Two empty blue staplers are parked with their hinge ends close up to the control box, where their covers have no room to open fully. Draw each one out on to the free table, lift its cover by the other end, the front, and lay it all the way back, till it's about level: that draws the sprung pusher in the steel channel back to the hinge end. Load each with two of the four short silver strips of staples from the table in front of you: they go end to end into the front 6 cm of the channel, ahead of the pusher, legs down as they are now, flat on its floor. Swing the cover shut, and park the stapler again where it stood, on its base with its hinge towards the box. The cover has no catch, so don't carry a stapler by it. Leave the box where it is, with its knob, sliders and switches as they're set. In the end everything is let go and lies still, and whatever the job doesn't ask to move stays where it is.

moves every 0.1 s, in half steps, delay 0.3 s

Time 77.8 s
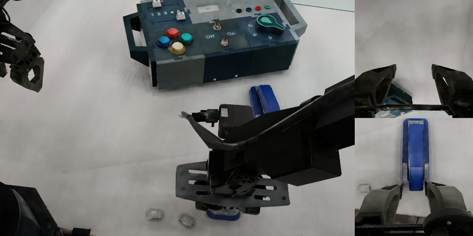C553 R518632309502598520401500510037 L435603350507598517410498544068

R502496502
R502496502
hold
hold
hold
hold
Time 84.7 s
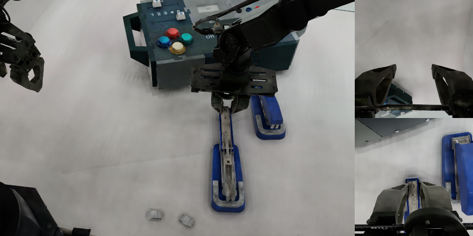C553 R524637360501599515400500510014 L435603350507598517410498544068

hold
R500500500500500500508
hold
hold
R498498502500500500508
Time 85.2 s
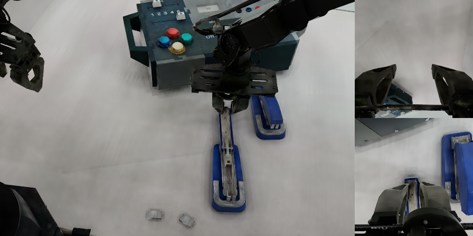C553 R524637360502599514400500510012 L435603350507598517410498544068

hold
hold
hold
hold
R500490502500500500514
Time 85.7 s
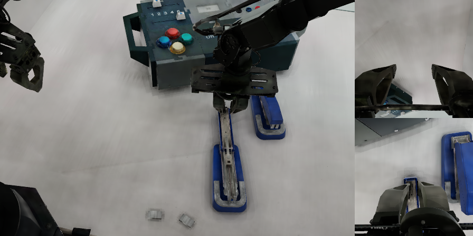C553 R524637360502599514400500510010 L435603350507598517410498544068

R498480502500500500508
R498470500
R494458503
R480446478504488502500
R467440451502478504500
R455448420500456502500
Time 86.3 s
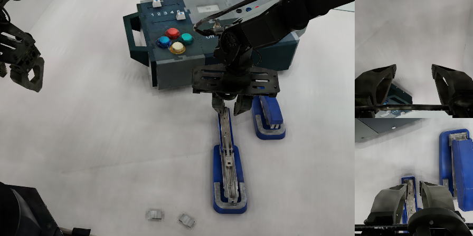C553 R525635359503599512401502510018 L435603350507598517410498544068

R453464404496442498500
R455476402494434499505
R457482404492430499505
R462486408492428499507
R460488408494428499500
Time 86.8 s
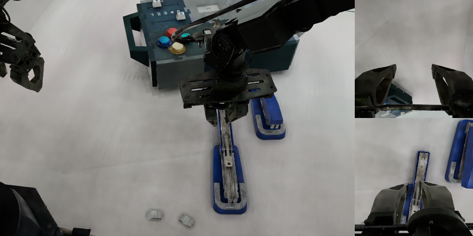C553 R517628343501600510403503476020 L435603350507598517410498544068

R459492402494430497506
R457496398494432497500
R459504400494446499500
R462510406496460500500
R475518436498480500500
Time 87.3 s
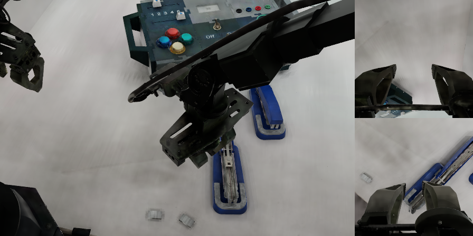C553 R509628323500600503431502428030 L435603350507598517410498544068

R486526463498490500500
R499522486
R503512494
R502506498
R502502498
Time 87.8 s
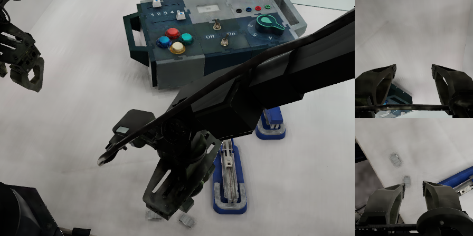C553 R503631310500600501444500417030 L435603350507598517410498544068

R504504498
hold
R502502498
R502502498
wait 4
R501508494
R499514490
R500532480
R499544472
R499542476
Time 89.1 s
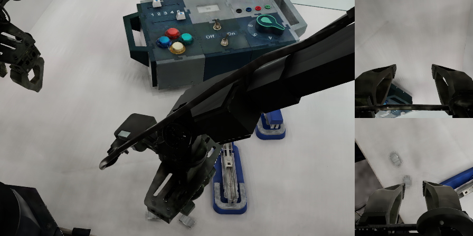C553 R503633310500600500445500417030 L435603350507598517410498544068

R500532486
R499518494
R502508498
hold
hold
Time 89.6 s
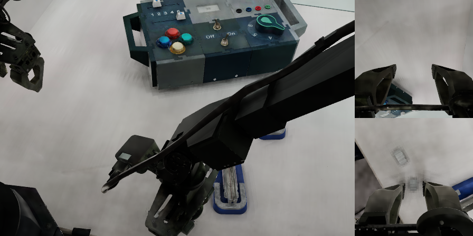C553 R503640306500600500445500416030 L435603350507598517410498544068

hold
R500502498500502500478
R500500498502502500478
R500500500502500500488
hold
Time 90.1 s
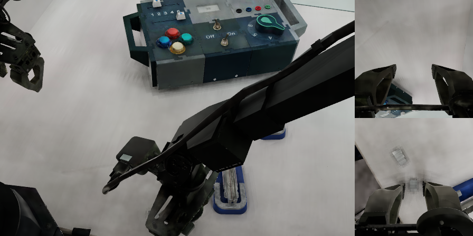C553 R503641306500600500445500417020 L435603350507598517410498544068

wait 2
R500488498
R500476500500502500500
R502456504500520498500
R503438508500536498500
R512434517501556494500
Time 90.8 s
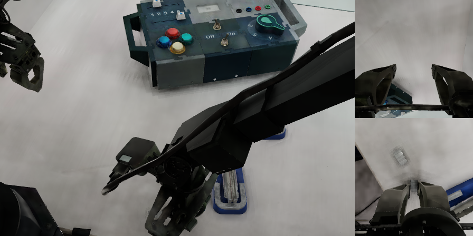C553 R504640305501600500444501417011 L435603350507598517410498544068

R517438524501572492500
R524448536503580492500
R529458541503582492500
R535468546503582492500
R540476550503580492500
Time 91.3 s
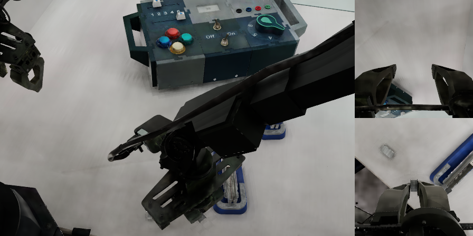C553 R509630306509600497414506449011 L435603350507598517410498544068

R550486555504558496500
R561492558502536498500
R547504543502516500500
R527512529502508502500
R509508513
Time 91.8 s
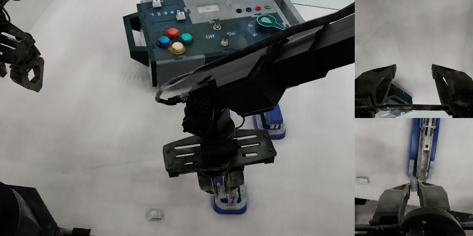C553 R520628315514599493401513496011 L435603350507598517410498544068

R505504506
R505502506
R504502504
R507502505
R505502506
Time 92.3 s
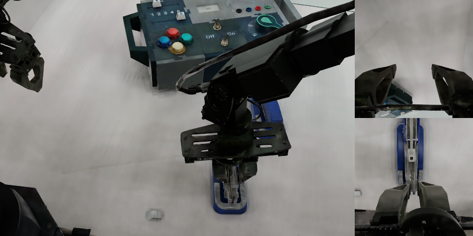C553 R523629318512599493401512500011 L435603350507598517410498544068

R504500504
hold
hold
hold
hold
R500508498
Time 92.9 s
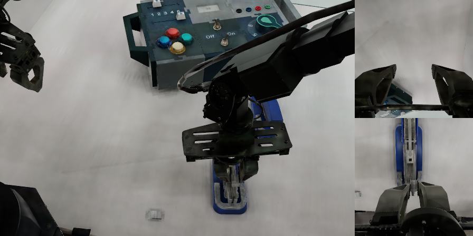C553 R524630319513599493401513500011 L435603350507598517410498544068

R499516494
R500516496
R501514494
R499508494
R499504494
R502504496
R500502496
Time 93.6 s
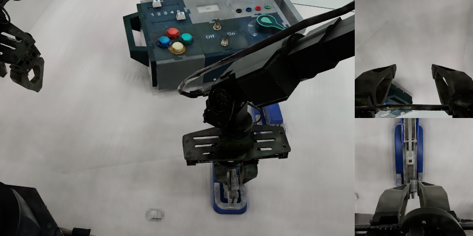C553 R524632318512599493401513500011 L435603350507598517410498544068

R500504496
R500504496
R500504496
R496502496
R496500496
R492500497
R492500497
R490500499
R486498501
R486498501
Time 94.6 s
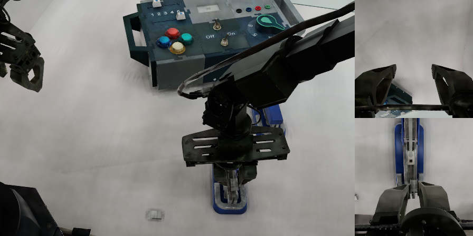C553 R523633318513599493401513500011 L435603350507598517410498544068

R482496504
R484496502
R490494499
R493492495
R495492488
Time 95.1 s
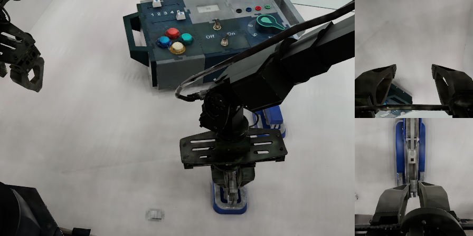C553 R523633317514599493401514500011 L435603350507598517410498544068

R494490483
R497490486
R495492494
R498492496
R496492498
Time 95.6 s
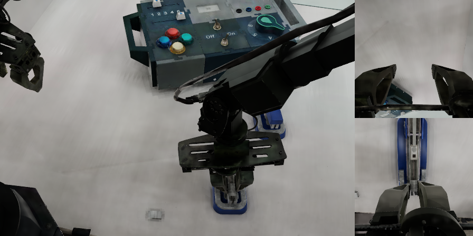C553 R522633315513599493401513500011 L435603350507598517410498544068

R498492500
R498492498
R496494500
R498496500
hold
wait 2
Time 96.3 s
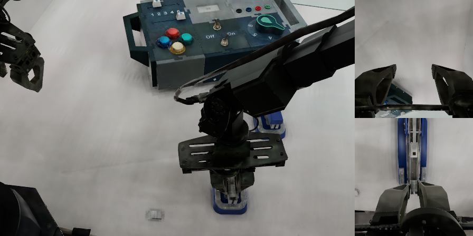C553 R522632315513599493401513500011 L435603350507598517410498544068

hold
hold
R498500500500500500508
R500500500500500500508
R500500502500502500505
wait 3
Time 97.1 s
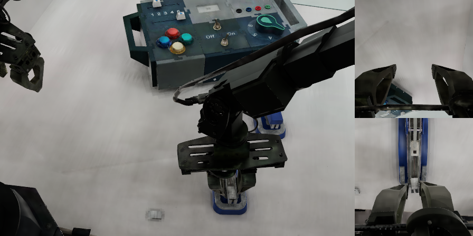C553 R522632315513599493401513500018 L435603350507598517410498544068

R496490500500500500500
R490478501500498500500
R466476500500478504500
R440478500501458508500
R429486496501434510500
R427492496499420510500
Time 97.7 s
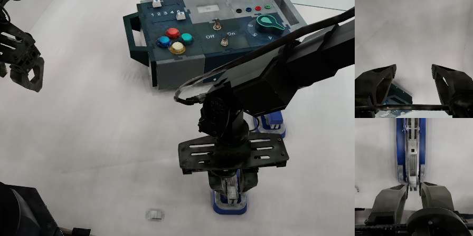C553 R522630314514599492401514497018 L435603350507598517410498544068

R435500495499412508506
R439502496499410510506
R439502496499408510506
R437502497499408512500
R435504495499410510505
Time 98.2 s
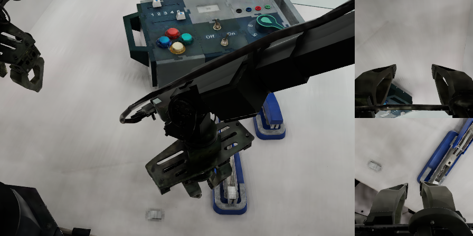C553 R508628313510600498420507441023 L435603350507598517410498544068

R433506495499412510500
R429510494499424510500
R427516494497438510500
R445524496499462506500
R463530496500482504500
